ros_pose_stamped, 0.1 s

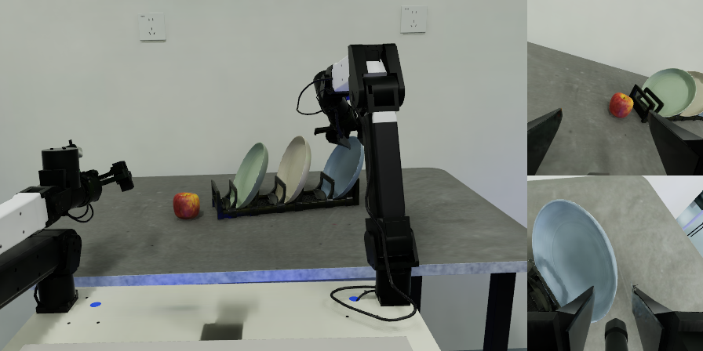R 497 -312 182, 57 -42 -71, -40 -89 21, 34. L 237 261 167, 97 -19 -12, -14 -93 33, 88. Camera -827 -90 467, 96 2 -27, 1 -100 -3
right_pose: {position: {x: 0.4972, y: -0.3121, z: 0.1817}, orientation: {x: 0.911, y: -0.154, z: 0.343, w: 0.171}}
right_gripper: {position: 0.0345}
left_pose: {position: {x: 0.2374, y: 0.2609, z: 0.1669}, orientation: {x: 0.748, y: 0.054, z: 0.639, w: 0.173}}
left_gripper: {position: 0.0880}

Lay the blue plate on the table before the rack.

right_pose: {position: {x: 0.4972, y: -0.3142, z: 0.1807}, orientation: {x: 0.910, y: -0.155, z: 0.342, w: 0.174}}
right_gripper: {position: 0.0343}
